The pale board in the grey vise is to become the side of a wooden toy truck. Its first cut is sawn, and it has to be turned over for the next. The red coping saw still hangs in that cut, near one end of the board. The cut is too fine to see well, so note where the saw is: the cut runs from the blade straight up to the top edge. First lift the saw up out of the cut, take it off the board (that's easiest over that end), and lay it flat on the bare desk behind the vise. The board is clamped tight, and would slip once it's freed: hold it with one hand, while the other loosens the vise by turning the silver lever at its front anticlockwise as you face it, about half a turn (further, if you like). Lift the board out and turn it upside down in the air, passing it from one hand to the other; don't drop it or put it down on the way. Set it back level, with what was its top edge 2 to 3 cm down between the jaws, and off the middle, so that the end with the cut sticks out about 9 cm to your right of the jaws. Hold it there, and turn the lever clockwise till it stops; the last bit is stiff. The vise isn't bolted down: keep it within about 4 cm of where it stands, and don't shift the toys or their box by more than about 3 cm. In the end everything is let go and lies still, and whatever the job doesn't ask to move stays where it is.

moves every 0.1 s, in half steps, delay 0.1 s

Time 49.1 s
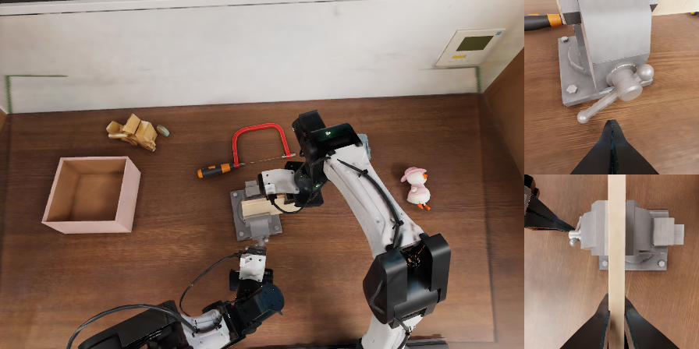C564 R512680319465593491481502598009 L494711295510549587599497490000

R502492499 L479520497499490510500
L476518496500492512500
L478520495500494512500
L480520494500496512500
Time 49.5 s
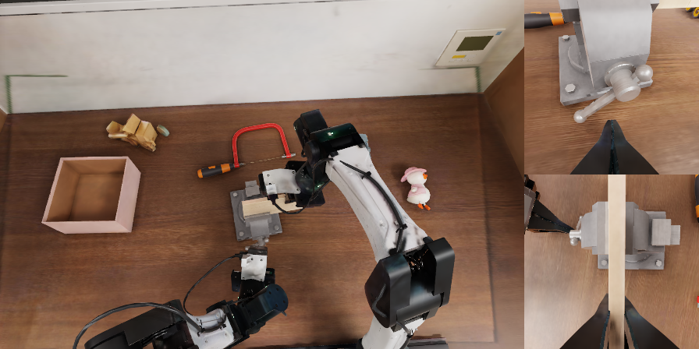C564 R512679319464593493481500598009 L495711295508548587600496492000

L480520494499496513500
L483516496499496510500
L486510497500498507500
L491508497
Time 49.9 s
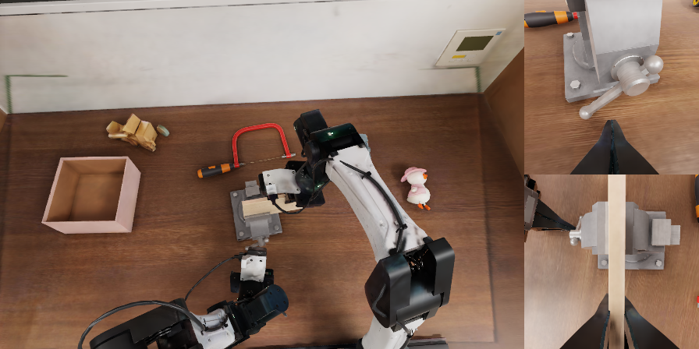C564 R512679319464593493481500598009 L493713295505549587600500494000

L493504497
L495504496
L496504498
L496504498
L496504498
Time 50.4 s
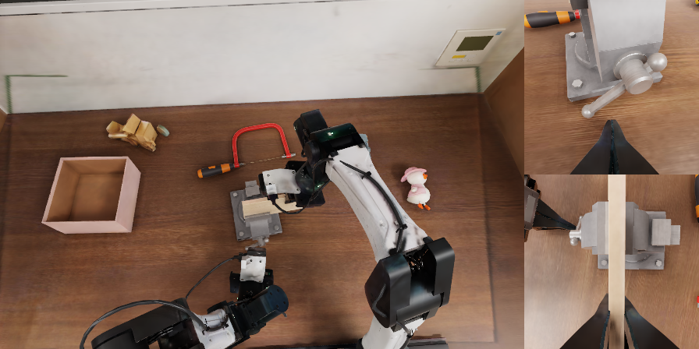C564 R512679319464593493481500598009 L493713295505549587600501494000

L497504499
hold
hold
hold
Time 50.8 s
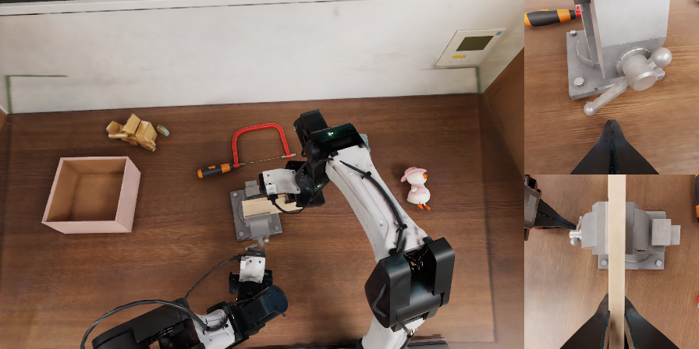C564 R512679319464593493481500598009 L492714294504549587600502494000

hold
R501500502 L501500509504500500500
R504502502 L502502518510502501500
R507502503502502499492 L500504526509502503500
R507502503 L493504533507500507500
R505502504 L490500540504498507500
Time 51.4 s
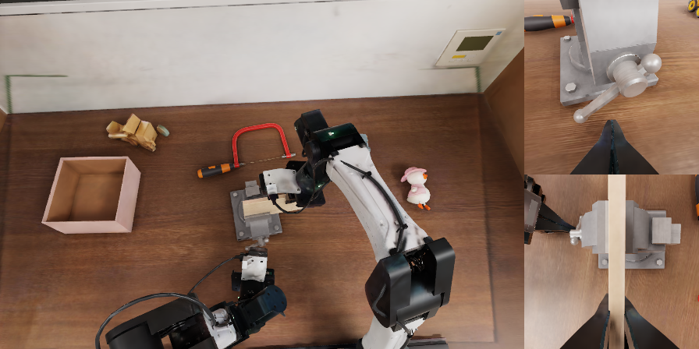C564 R512679319464593493481501598009 L493714297506544590600500493000

R505502504 L496498543503500505500
R504502502 L506496532
R504502502 L511492524
R504502502 L486470516
